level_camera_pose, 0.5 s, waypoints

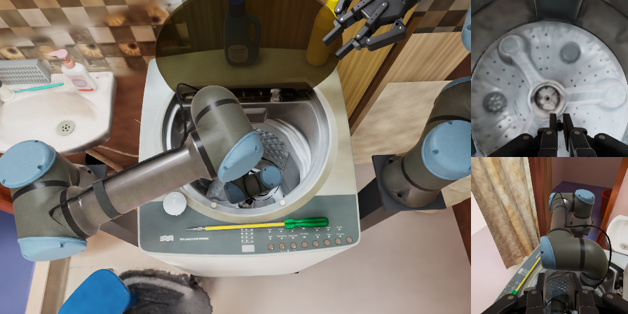R 166 425 397, -71 57 -41, -50 0 87, 32. L 40 1295 399, -21 97 12, 50 0 86, 11. Camera 824, -2 92 40, 100 2 0
R542606349429557459450500587032 L510824350479597512550500586011

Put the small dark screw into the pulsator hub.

L503843348480597511547500588000
